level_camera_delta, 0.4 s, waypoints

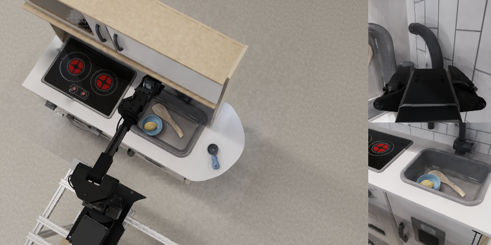R -60 1057 352, 32 78 54, 39 -63 68, 55. Camera 1261, 0 98 20, 100 0 0

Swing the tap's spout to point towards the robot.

R501520505498488492501
